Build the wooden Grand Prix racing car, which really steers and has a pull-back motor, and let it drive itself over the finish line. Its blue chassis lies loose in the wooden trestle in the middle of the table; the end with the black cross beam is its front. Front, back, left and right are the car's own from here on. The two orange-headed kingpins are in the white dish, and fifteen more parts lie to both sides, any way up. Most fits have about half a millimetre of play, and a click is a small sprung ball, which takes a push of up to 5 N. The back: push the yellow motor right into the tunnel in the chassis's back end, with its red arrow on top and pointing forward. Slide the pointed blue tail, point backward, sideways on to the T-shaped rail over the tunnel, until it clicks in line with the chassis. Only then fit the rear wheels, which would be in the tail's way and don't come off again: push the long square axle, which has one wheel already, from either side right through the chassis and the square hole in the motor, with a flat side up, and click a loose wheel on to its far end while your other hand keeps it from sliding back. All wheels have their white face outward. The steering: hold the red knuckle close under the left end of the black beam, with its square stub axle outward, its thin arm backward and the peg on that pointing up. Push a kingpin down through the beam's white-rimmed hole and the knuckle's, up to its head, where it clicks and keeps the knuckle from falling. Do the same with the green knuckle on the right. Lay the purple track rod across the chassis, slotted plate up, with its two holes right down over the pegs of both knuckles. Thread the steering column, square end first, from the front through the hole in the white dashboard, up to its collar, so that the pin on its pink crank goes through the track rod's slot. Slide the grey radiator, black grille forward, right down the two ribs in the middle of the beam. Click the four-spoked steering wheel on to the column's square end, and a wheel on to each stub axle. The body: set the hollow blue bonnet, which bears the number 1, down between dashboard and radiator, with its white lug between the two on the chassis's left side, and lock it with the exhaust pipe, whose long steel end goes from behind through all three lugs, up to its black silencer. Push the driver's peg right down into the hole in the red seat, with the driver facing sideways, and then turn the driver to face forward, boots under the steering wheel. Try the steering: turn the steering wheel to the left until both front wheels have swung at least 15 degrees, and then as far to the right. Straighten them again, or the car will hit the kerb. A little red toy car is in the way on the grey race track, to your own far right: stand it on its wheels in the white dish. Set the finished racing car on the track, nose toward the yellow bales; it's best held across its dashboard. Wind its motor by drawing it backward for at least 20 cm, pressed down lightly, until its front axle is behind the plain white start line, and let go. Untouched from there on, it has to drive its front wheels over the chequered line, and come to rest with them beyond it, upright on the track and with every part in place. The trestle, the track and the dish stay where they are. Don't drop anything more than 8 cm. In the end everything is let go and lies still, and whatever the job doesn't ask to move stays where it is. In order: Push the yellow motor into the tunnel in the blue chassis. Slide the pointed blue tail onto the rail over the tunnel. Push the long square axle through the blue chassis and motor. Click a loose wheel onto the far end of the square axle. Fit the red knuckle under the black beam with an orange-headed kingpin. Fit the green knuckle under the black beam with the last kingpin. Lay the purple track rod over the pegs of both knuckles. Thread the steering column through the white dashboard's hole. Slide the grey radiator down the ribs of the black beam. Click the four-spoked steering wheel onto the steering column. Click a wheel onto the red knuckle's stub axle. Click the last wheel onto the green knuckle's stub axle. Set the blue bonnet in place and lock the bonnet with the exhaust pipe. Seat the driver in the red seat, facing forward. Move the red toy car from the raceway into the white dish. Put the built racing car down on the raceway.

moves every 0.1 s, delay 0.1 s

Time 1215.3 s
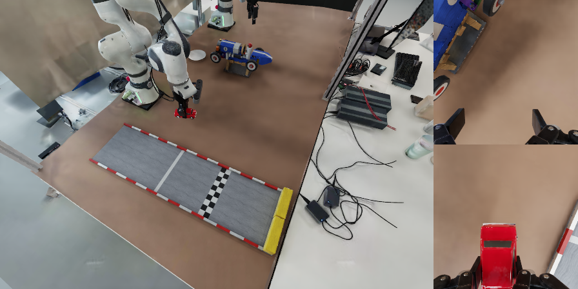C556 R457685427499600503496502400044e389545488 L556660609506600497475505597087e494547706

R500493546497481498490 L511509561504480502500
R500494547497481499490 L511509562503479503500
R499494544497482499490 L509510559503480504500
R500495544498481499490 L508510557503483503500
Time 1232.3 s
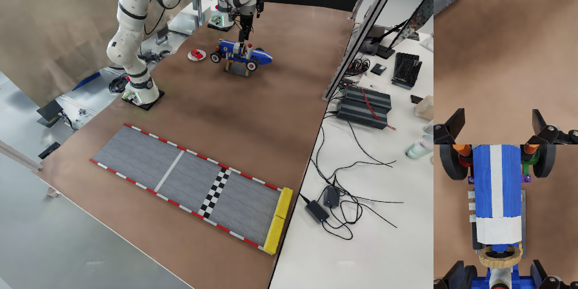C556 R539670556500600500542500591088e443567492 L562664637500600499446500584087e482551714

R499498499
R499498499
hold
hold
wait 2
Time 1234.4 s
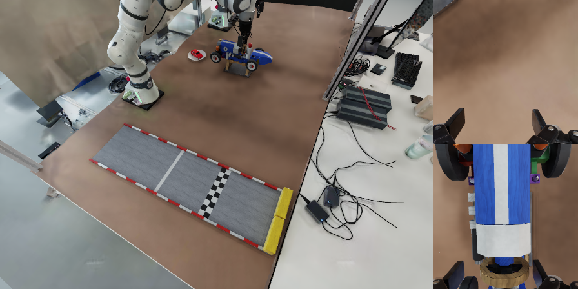C556 R537678555497600498541503591088e445570493 L562664637500600499446500584087e482551714

R507508505
R507507505500500497460
R506507504500500498460
R504505503501501499460
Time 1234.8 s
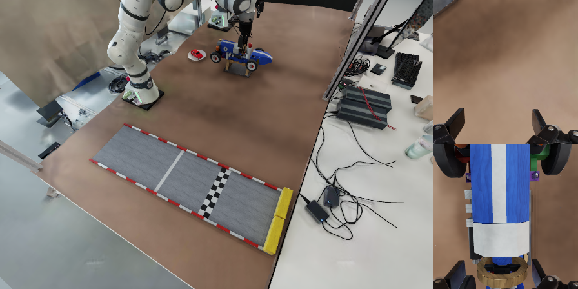C556 R538680556499600498541502591076e446570493 L562664637500600499446500584087e482551714

R503503502501501499460
R502500501501501500460
R501499500500500500460
R500499500500500500460
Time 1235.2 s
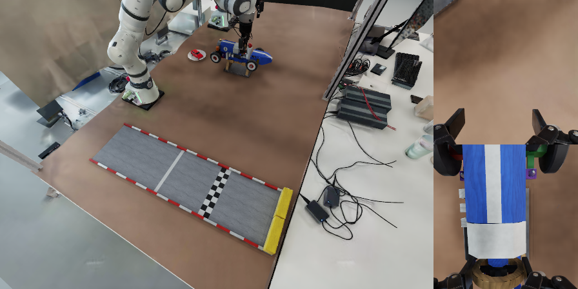C556 R538680557500600499541501591064e446571493 L562664637500600499446500584087e482551714

R500499500500500500460
hold
hold
hold
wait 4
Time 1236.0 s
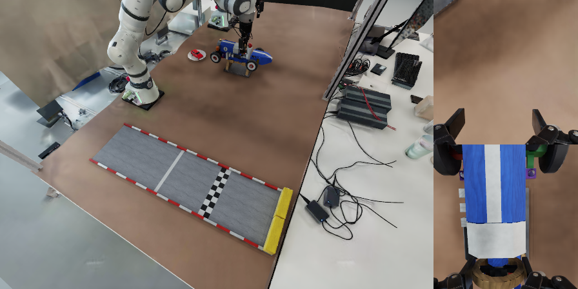C556 R539680557500600499541501591064e446571493 L562664637500600499446500584087e482551714

hold
R498500501
R497500501
R495500503
R493501504500500501490
R492501504
R491501505
R490502505500500502490
R489502506
R489502506
R489502506
R489502506
R489502506
R489502506
R490502506
R490502505
R490502505
R490502505
R491502505
R491502505
R491502505
R489501505
R487501505500499503490
R486501505
R485500505501499503490
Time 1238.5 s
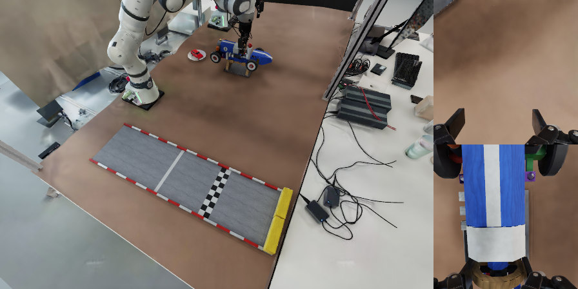C556 R537680557499600499542501591064e446571493 L562664637500600499446500584087e482551714

R485501506501499503490
R484501506501499503490
R484501506501499503490
R484501506501499503490
R484501506500499503490
R484501506500499503490
R484501506500499503490
R484501506500499503490
R484501506500499503490
R484501506500499503490
R484501506500499503490
R484501506500499503490
R492501503500500502490
R499501499499500500490
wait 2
R499501499500500500525
R499501499500500500525
R499501499500500500525
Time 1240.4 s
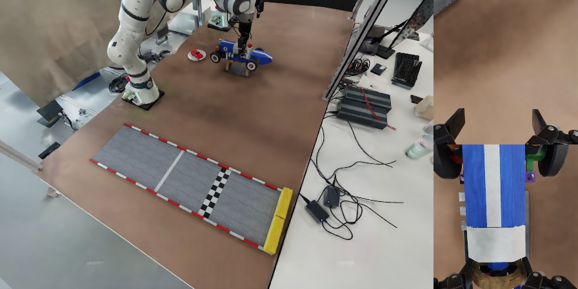C556 R537680557499600499542501591070e446571493 L562664637500600499446500584087e482551714

R500501500500500500518
R501500500500500500510
hold
hold
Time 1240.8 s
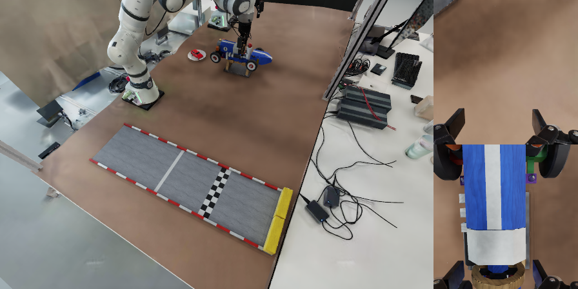C556 R537681558499600499541502591088e446571493 L562664637500600499446500584087e482551714

R501500499
R501499499
hold
hold
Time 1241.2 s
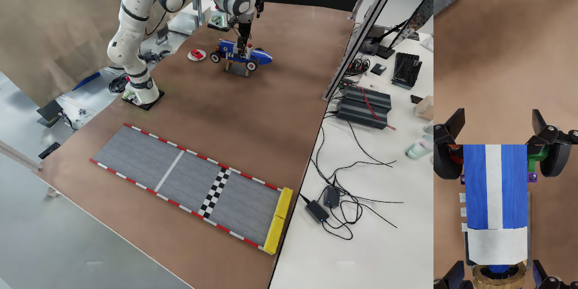C556 R537681557499600499542501591088e446571493 L562664637500600499446500584087e482551714

R501498501
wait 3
R496499502
R491499504
R487500505
R485500505
R484501504
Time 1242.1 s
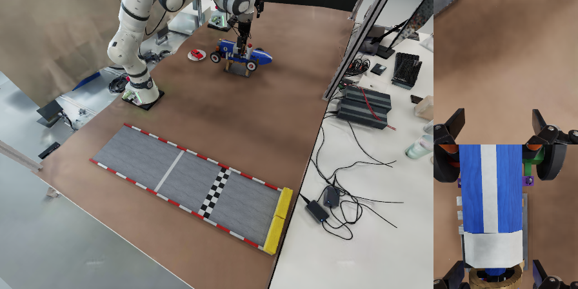C556 R536681559499600499541501591088e446570493 L562664637500600499446500584087e482551714

R483501502
R484501502
R484501502
R485500502
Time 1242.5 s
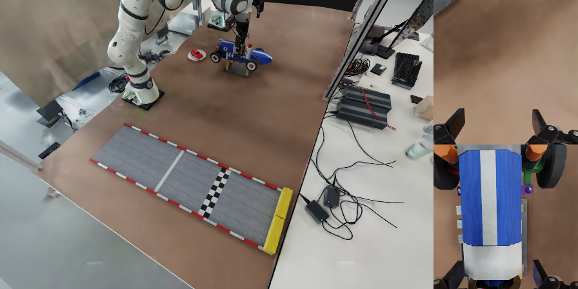C556 R533681560499600499541501591088e445569494 L562664637500600499446500584087e482551714

R487500501
R489500500
R491500499
R492500499
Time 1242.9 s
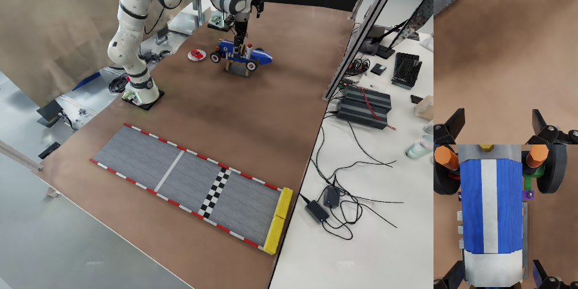C556 R532681561499600499541501591088e444568494 L562664637500600499446500584087e482551714

R493501499
R494500499
R496500498
R498499498
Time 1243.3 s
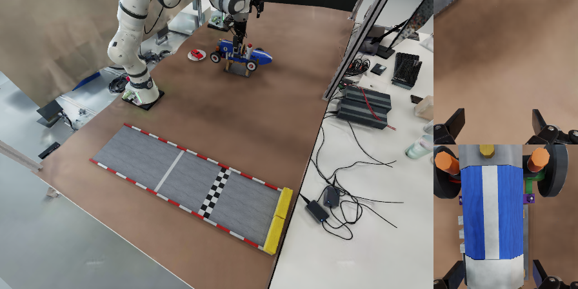C556 R530681561499600499541502591088e443568494 L562664637500600499446500584087e482551714

R500500498
hold
hold
hold
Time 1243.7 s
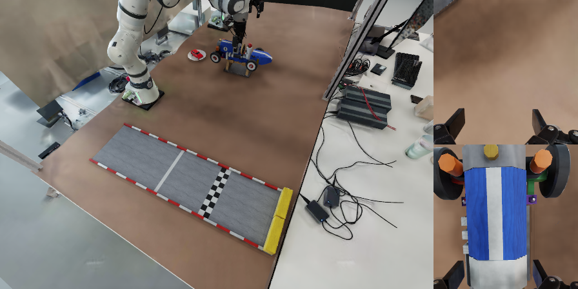C556 R530681560499600499542501591088e443567493 L562664637500600499446500584087e482551714

hold
R501500501500500499460
R501500500500500499460
R501500500500500500460
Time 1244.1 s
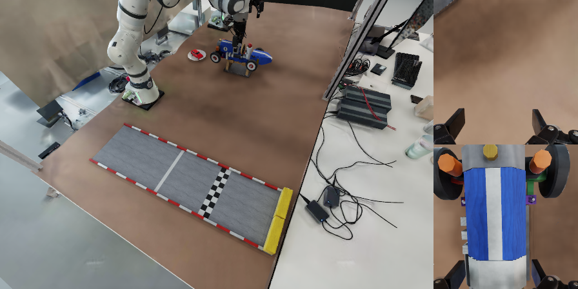C556 R530681561499600499542501591076e443567493 L562664637500600499446500584087e482551714

R500500499499500500460
R501500499499500500460
R501500500500500500460
R501500500500500500460
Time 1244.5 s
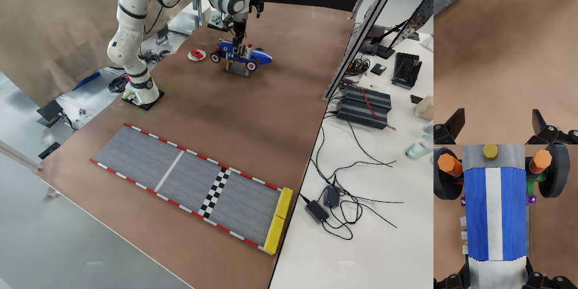C556 R530681561499600499542501591065e443567493 L562664637500600499446500584087e482551714

R501500500500500500460
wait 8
R501496500
R501493500
R501489500
R501485500
R501477500
R501469500
R501460500
R501452500
R501445500
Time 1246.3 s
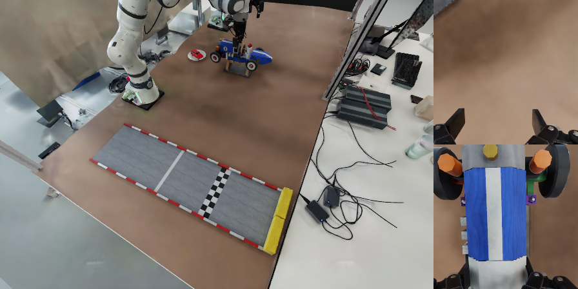C556 R530680561499600500542501591065e442567493 L562664637500600499446500584087e482551714

R501440500
R501446501
R501455502
R501463502
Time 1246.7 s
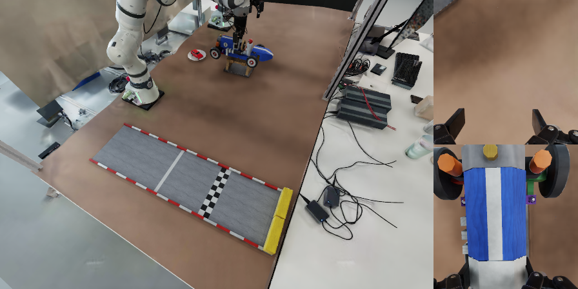C556 R530672560499600499543502590065e441565493 L562664637500600499446500584087e482551714

R501469502
R501471502
R501471502
R502472502
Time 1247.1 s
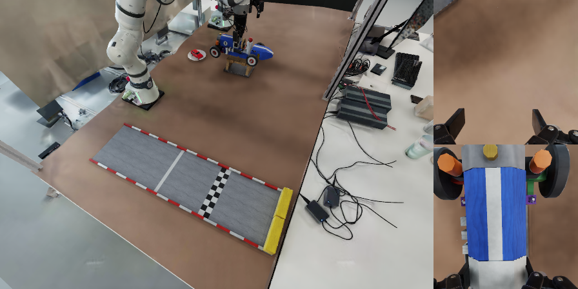C556 R529670560498600499543502590065e439564493 L562664637500600499446500584087e482551714

R502478501
R501487500
R500498499
R500505499
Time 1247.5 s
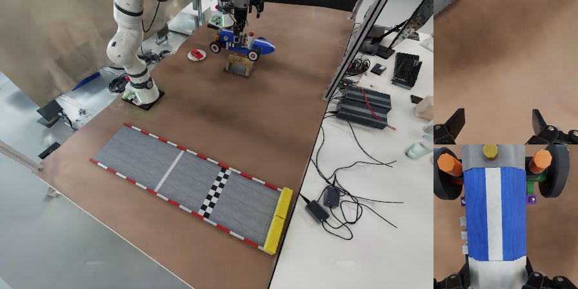C556 R530663561500600499542501591065e437562493 L562664637500600499446500584087e482551714

R500508499
R501508500
R501507500
R501505501
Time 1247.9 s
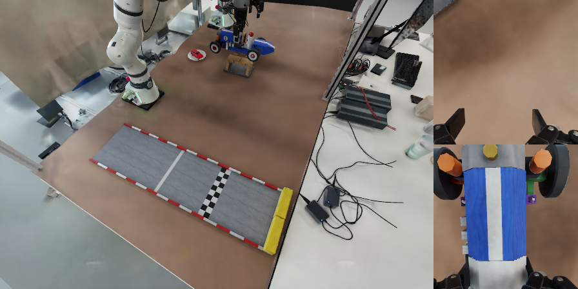C556 R530664560498600499542501591065e437562493 L562664637500600499446500584087e482551714

R502502501
R502500501
R502499501
R503499501
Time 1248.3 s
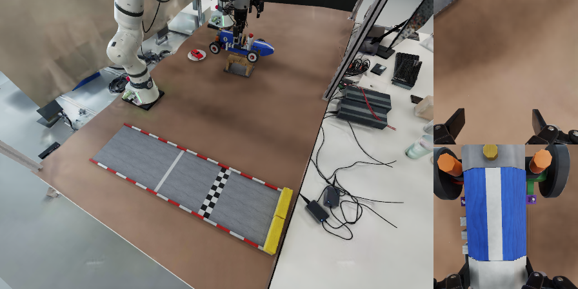C556 R529665560498600499542502591065e438563493 L562664637500600499446500584087e482551714

R501495498500503498490
R500492494500506498490
R497490489499512499490
R494489484499519499490
R490489477499524499490
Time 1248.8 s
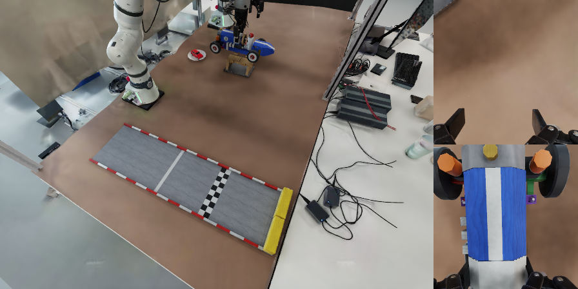C556 R530664559499600500548501588065e437562493 L562664637500600499446500584087e482551714

R486490472499527500490
R483491465499529499490
R481491461499529499490
R479492456498530499490
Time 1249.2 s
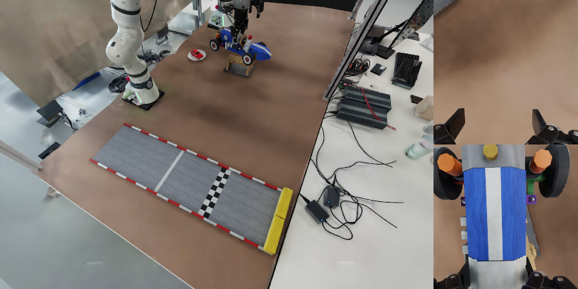C556 R528662552498600501569501573065e432558491 L562664637500600499446500584087e482551714

R477493452498530499490
R476493450498529498490
R475494448498529498490
R478495459498522498490
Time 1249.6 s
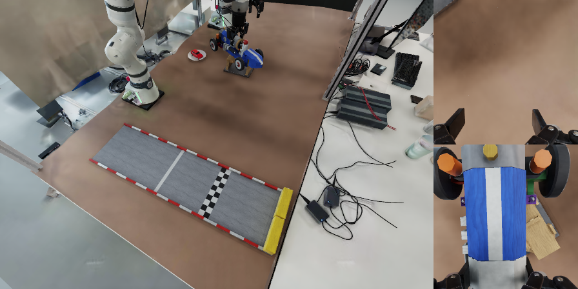C556 R524661539498600501586501552065e424553490 L562664637500600499446500584087e482551714

R478495458498522498490
R478495458499522498490
R479495462499520498490
R479495457498520499490
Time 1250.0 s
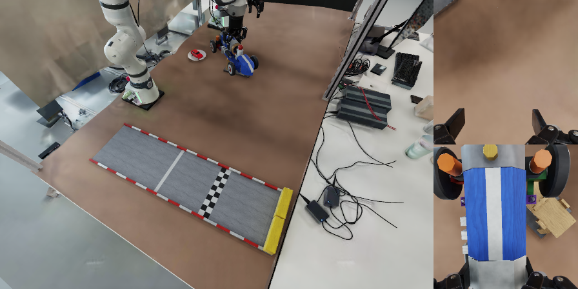C556 R520660528498600501594502534065e415550490 L562664637500600499446500584087e482551714

R478495454498521499490
R479496456499521499490
R478496454499521498490
R478496453499521498490
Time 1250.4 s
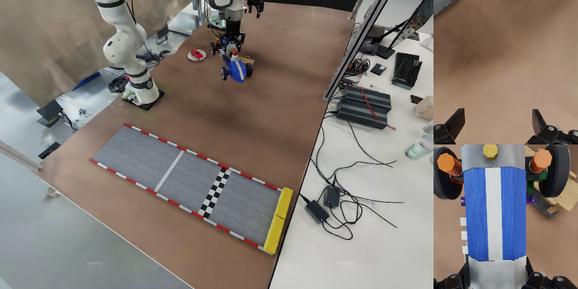C556 R515660516498600501598502517065e408547490 L562664637500600499446500584087e482551714

R477496453498521498490
R477496451498521498490
R476497451498521499490
R476497451499521499490
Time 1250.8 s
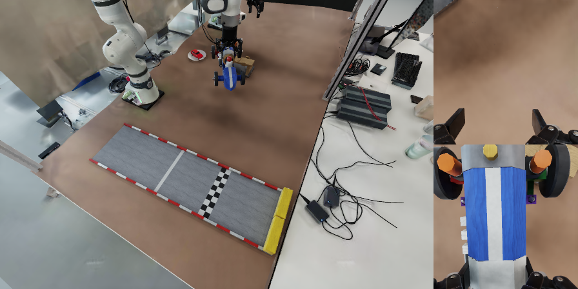C556 R510660502498600501600502499065e402546491 L562664637500600499446500584087e482551714

R481497464499516499490
R482497464499516498490
R482497463499517498490
R480497458499519499490
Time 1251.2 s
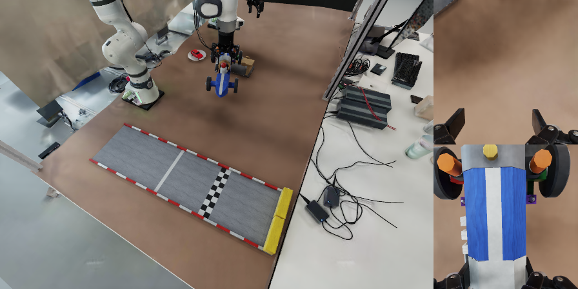C556 R506661491499600501599501485065e397545492 L562664637500600499446500584087e482551714

R482497464499515499490
R482497462499516499490
R481498461499516499490
R480498457499518499490
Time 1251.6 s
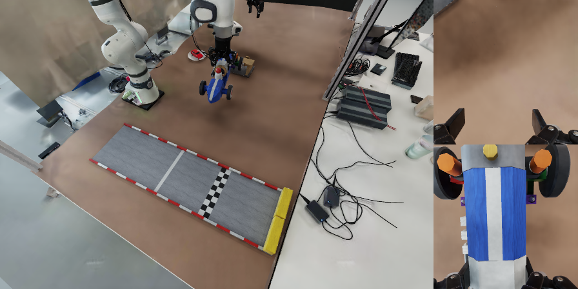C556 R502661480499600501596501471065e394545492 L562664637500600499446500584087e482551714

R483498465499515499490
R482498463499516499490
R482498462499517499490
R480499458499518499490
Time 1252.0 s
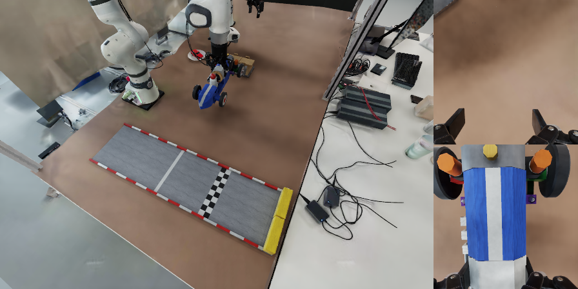C556 R498662468499600501591501459065e392545492 L562664637500600499446500584087e482551714

R483498465499515499490
R482499464499515499490
R482499462499516500490
R480499458499518500490
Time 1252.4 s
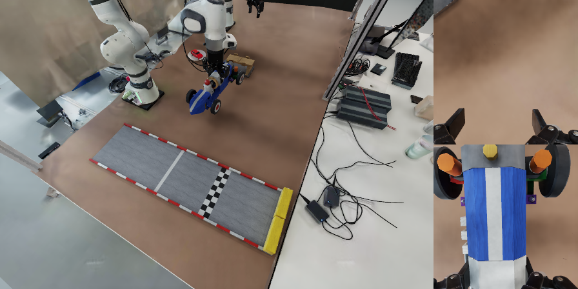C556 R494662457500600502585501447065e392545491 L562664637500600499446500584087e482551714

R483499465499515500490
R482500463498515500490
R482500461498516500490
R480501457498517500490
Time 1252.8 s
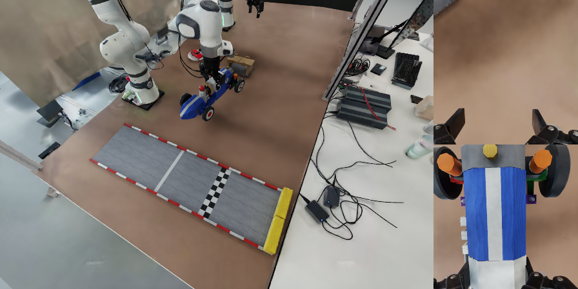C556 R490663446500600502576501435065e391545490 L562664637500600499446500584087e482551714

R483501463498514501490
R482502461498515501490
R482503459498516501490
R481505455498518501490
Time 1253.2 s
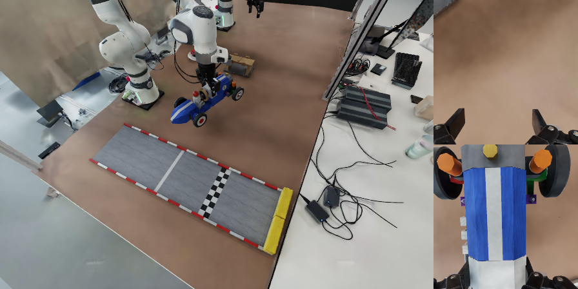C556 R486663436501600502567501426065e391545489 L562664637500600499446500584087e482551714

R484505462498514502490
R484506460498515502490
R485506459499516502490
R485505454499518502490
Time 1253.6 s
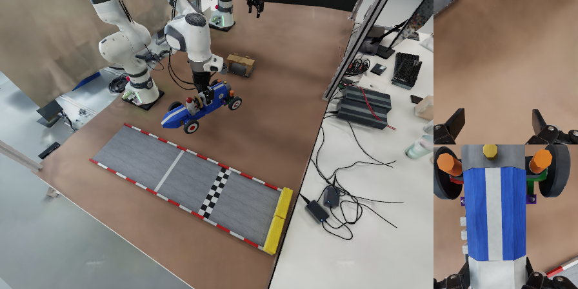C556 R481664425502600501556500417065e392545486 L562664637500600499446500584087e482551714

R488503461499514502490
R488504458499515502490
R488504457499516502490
R487505453499518502490
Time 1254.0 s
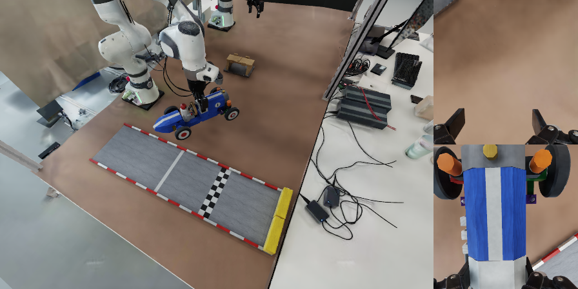C556 R476666414502600501543500410065e394545483 L562664637500600499446500584087e482551714

R490504462499514502490
R489505460499515502490
R488506458499516502490
R487507455500518503490
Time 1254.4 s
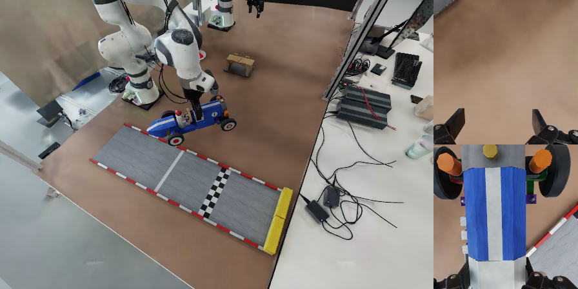C556 R473667404503600501530500405065e396545478 L562664637500600499446500584087e482551714

R484508450500520503490
R483509448500521503490
R485509452500520503490
R485510452500520503490
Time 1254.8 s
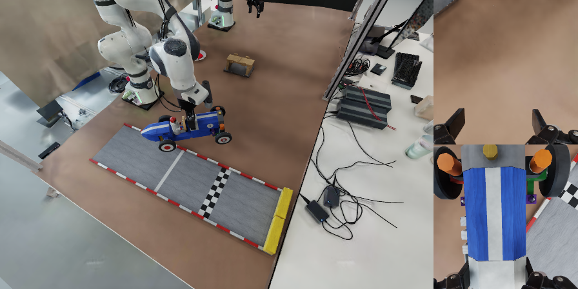C556 R468669391503600501512500401065e399547472 L562664637500600499446500584087e482551714

R485511452500521502490
R487510458500519502490
R486511456500521503490
R486513455500523503490
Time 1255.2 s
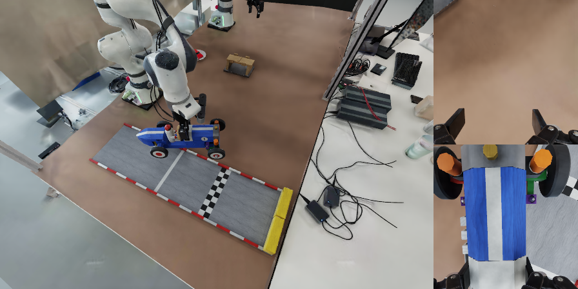C556 R464671379503600500493500400065e402549465 L562664637500600499446500584087e482551714

R489511464500519503490
R488513462500521503490
R486514461500523502490
R485517457501523502490
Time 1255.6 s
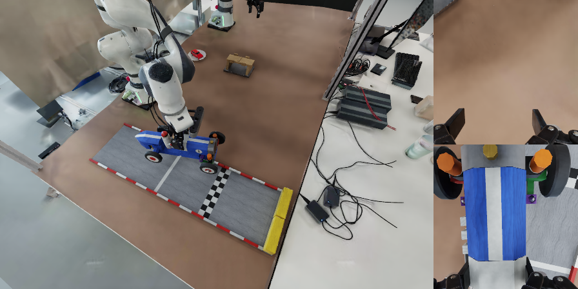C556 R461673368503600500473500404065e404551459 L562664637500600499446500584087e482551714

R483521454501520502490
R487519461501515502490
R491525469501510502490
R495528478501507501490
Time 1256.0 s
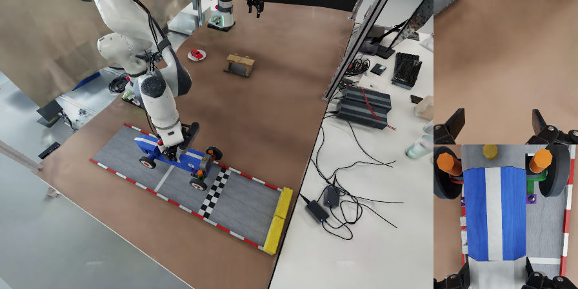C556 R456678357502600499459499409065e407555452 L562664637500600499446500584087e482551714

R498529484502504501490
R498528487502503501490
R497523489502503501490
R497520492
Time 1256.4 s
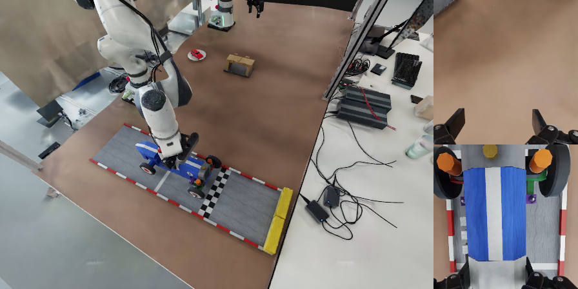C556 R455685353502600499457500410065e409558447 L562664637500600499446500584087e482551714

R497517495
R498515497
R498514499
R498514499
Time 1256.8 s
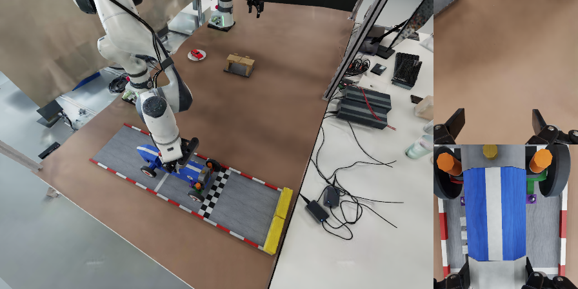C556 R455688352502600499456500410065e410560444 L562664637500600499446500584087e482551714

R498515500
R498513500
R498510500
R498507501
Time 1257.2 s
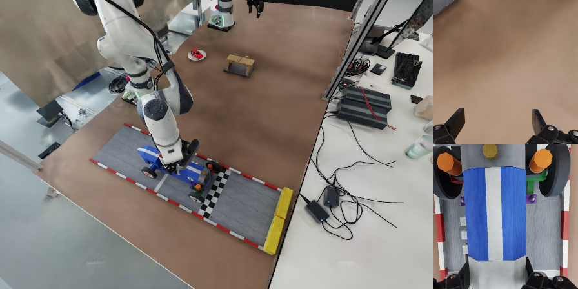C556 R455691352502600499456500410065e411561443 L562664637500600499446500584087e482551714

R498505501
R498505501
R498505501
R497505501
R497504501
R498502500
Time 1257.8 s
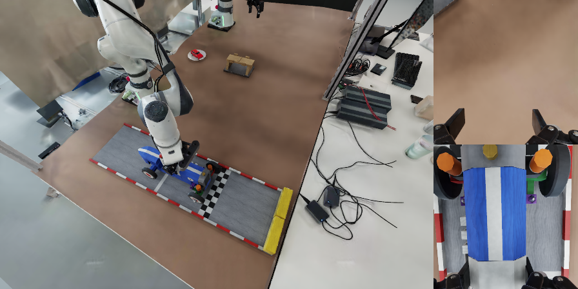C556 R455692352502600500456500410065e411562443 L562664637500600499446500584087e482551714

hold
hold
R500498501
R499498502
